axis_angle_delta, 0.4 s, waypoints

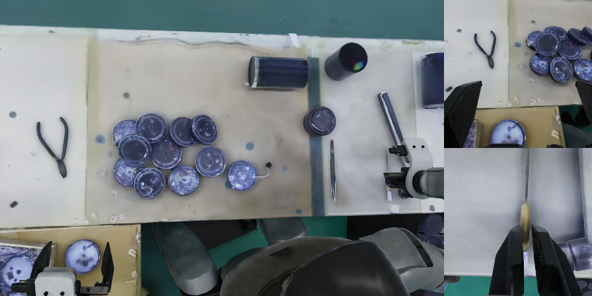R 37 -350 16, 4 1 -100, -34 -94 -2, 7. L 161 276 181, 73 -34 -59, -38 -92 7, 82. Camera 212 137 863, 3 -18 -98, -35 -92 16

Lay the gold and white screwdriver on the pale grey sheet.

right position: 0.0 -0.1 0.0; rotation: 0.37 -0.92 0.12 0.5; gripper: 2.1
